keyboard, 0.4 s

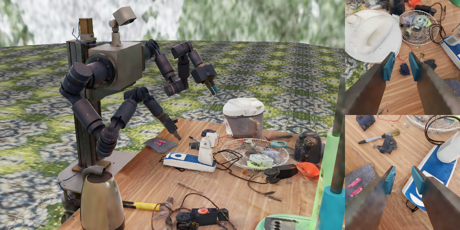R 25 731 1684, 53 82 23, 38 2 -92, 30. L 238 580 1961, 49 78 -39, -63 0 -78, 26. Camera 846, 0 34 94, 100 0 0

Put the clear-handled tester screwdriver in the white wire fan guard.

R> d52 f29 s136 i2 e31 l5 x1 L> x2
